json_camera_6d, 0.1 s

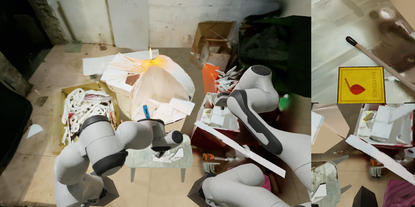R 393 26 860, -1 54 84, 100 9 -4, 78. L 54 286 1126, -22 39 89, 58 -69 44, 71. Camera 1154, 1 -53 -85
{"right": {"position": [0.393, 0.026, 0.860], "rotation": [0.096, -0.838, 0.538, 0.995, 0.085, -0.045], "gripper": 0.078}, "left": {"position": [0.054, 0.286, 1.126], "rotation": [-0.787, -0.612, 0.076, 0.577, -0.688, 0.440], "gripper": 0.071}}

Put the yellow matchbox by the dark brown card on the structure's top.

{"right": {"position": [0.393, 0.026, 0.860], "rotation": [0.096, -0.837, 0.539, 0.995, 0.084, -0.047], "gripper": 0.078}, "left": {"position": [0.052, 0.288, 1.132], "rotation": [-0.787, -0.612, 0.076, 0.577, -0.688, 0.440], "gripper": 0.072}}
